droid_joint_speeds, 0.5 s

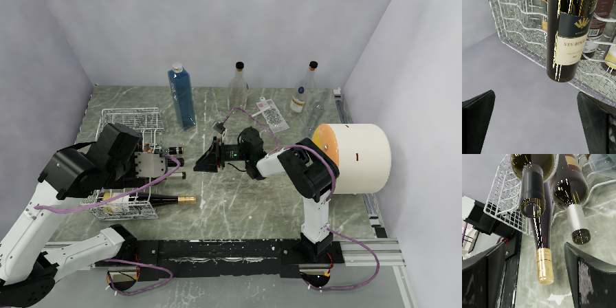R joints 36 114 50 63 -57 45, 260 77 132, -5 100 -1, 70 2 -71, 60. L joints -39 53 77 -80 -25 58, 192 277 297, 66 2 -75, -75 -2 -67, 87. Camera -189 1 931, 52 -4 -85, -1 -100 4

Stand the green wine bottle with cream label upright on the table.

[0.11, 0.11, 0.20, -0.09, 0.08, -0.01, 0.30, 0.00, 0.00, 0.00, 0.00, 0.00, 0.00, 0.00]
